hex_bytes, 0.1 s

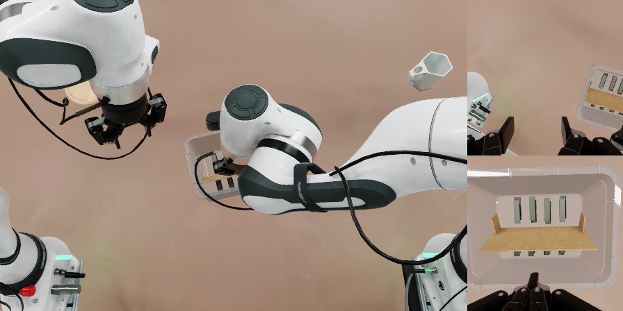R 4 878 292, -1 100 -1, 97 1 23, 0. L -207 674 298, -14 99 -7, 87 16 46, 60. Camera 1037, -1 93 36, 100 1 0

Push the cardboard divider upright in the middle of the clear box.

7FE804802800800800FF980080080080080080051A
